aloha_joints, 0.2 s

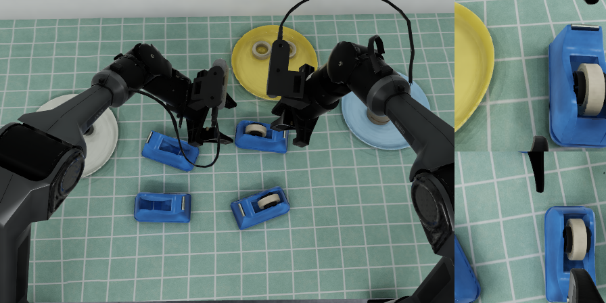R joints 15 106 -73 28 53 -85, 347 -124 106, 7 45 -89, 99 -16 0, 23. L joints -24 126 -92 -54 58 104, 363 -31 58, -9 -71 -70, -99 12 0, 69. Camera -1 0 858, 35 -3 -93, -3 -100 3
[-0.414, 2.197, -1.606, -0.944, 1.010, 1.821, 0.69, 0.265, 1.846, -1.268, 0.485, 0.920, -1.481, 0.23]

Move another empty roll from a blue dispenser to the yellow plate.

[-0.427, 2.208, -1.632, -0.958, 1.033, 1.838, 0.70, 0.280, 1.868, -1.264, 0.501, 0.883, -1.482, 0.22]
